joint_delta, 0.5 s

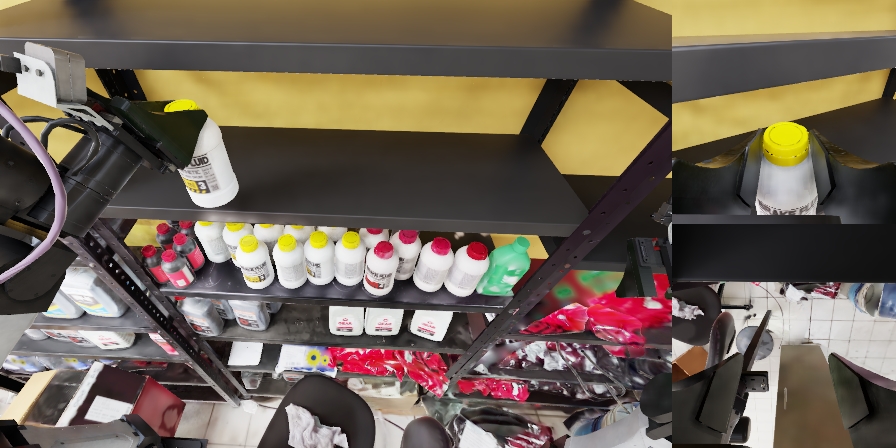R joints -36 98 124 -93 -16 -33, 275 -563 195, 46 1 -89, 1 -100 -1, 87. L joints -29 76 110 -13 -4 2, 325 232 508, 85 -39 36, -42 -91 -1, 46. Camera -49 9 703, 68 3 -74, 5 -100 0

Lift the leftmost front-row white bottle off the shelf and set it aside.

L538530437590541481456
